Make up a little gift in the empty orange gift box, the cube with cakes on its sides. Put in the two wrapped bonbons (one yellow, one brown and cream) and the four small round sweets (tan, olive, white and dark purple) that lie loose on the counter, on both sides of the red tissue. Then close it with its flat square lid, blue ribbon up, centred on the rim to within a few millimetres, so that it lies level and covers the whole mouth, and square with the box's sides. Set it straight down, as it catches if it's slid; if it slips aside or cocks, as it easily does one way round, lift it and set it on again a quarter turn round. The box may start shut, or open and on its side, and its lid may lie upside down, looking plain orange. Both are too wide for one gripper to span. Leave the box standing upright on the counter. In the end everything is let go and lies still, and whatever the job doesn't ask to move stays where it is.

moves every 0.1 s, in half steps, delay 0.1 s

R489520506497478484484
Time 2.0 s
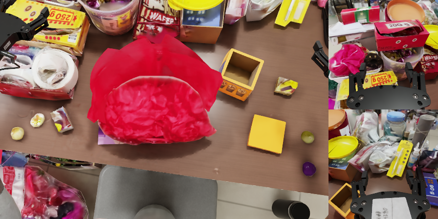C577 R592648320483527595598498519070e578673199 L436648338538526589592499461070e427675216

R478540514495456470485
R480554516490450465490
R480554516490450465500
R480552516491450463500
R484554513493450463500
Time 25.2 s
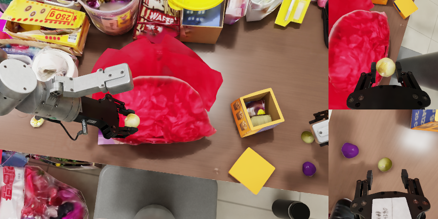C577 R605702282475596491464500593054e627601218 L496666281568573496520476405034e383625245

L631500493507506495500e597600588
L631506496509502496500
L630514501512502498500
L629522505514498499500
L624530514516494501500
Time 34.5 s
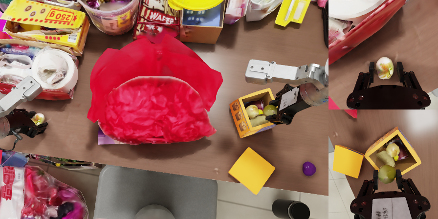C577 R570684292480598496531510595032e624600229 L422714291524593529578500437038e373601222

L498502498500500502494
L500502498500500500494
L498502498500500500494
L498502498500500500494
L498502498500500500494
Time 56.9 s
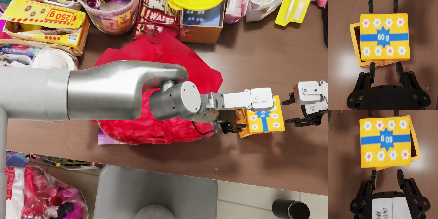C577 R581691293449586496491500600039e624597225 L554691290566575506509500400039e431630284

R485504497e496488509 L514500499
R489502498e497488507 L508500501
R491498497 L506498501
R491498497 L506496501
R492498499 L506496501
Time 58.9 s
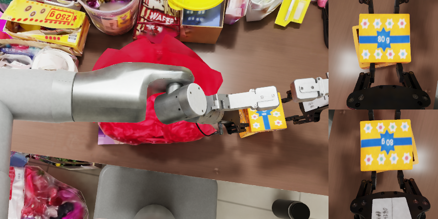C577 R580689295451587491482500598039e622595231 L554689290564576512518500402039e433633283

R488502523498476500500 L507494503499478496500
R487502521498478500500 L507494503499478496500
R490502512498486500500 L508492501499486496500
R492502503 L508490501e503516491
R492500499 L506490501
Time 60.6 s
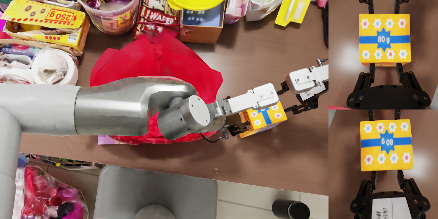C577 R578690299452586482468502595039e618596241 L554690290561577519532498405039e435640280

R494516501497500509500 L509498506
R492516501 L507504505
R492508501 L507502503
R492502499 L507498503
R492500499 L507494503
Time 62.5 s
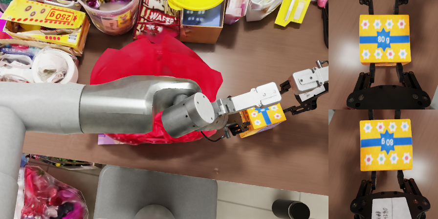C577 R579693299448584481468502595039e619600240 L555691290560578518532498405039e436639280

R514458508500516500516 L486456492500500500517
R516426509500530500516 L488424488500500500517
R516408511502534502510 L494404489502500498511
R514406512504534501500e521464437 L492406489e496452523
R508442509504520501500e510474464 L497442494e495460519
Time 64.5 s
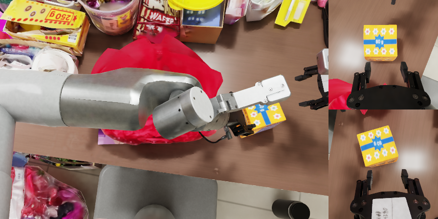C577 R583674301445583495494501600054e623593229 L551672287560578518532498405054e434632283

done
